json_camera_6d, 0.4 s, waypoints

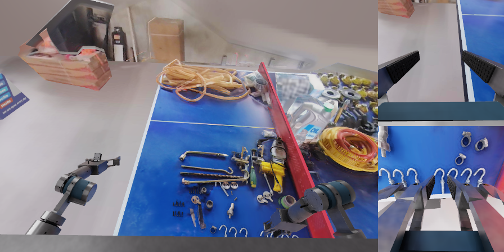R 332 439 734, -1 69 72, 99 11 -9, 30. L -407 164 932, -2 -5 100, 100 0 2, 93. Base. Camera 898, 2 -69 -73
{"right": {"position": [0.332, 0.439, 0.734], "rotation": [0.135, -0.716, 0.685, 0.991, 0.105, -0.086], "gripper": 0.030}, "left": {"position": [-0.407, 0.164, 0.932], "rotation": [0.005, -0.998, -0.055, 1.000, 0.004, 0.021], "gripper": 0.093}, "base": [0.000, 0.000, 0.000]}

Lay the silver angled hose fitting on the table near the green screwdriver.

{"right": {"position": [0.219, 0.378, 0.789], "rotation": [0.291, -0.689, 0.663, 0.956, 0.221, -0.191], "gripper": 0.043}, "left": {"position": [-0.407, 0.164, 0.931], "rotation": [0.005, -0.998, -0.055, 1.000, 0.004, 0.022], "gripper": 0.093}, "base": [0.000, 0.000, 0.001]}
